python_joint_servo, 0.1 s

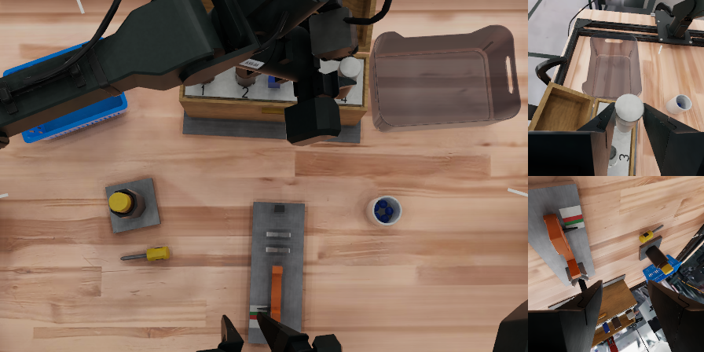R joints 26 136 123 -70 44 -58, -104 28 127, 60 37 -71, -2 89 45, 44. L joints 24 126 119 -39 17 12, 196 -94 200, 1 -72 -69, -100 -7 6, 26. Camera 2 1 858, 11 0 -99, 0 -100 0
right.servo_j([0.458, 2.368, 2.152, -1.228, 0.776, -1.019])
right.gripper.move(0.044)
left.servo_j([0.425, 2.196, 2.080, -0.683, 0.300, 0.211])
left.gripper.move(0.026)

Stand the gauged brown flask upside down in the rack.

left.servo_j([0.432, 2.208, 2.087, -0.661, 0.305, 0.238])
left.gripper.move(0.000)
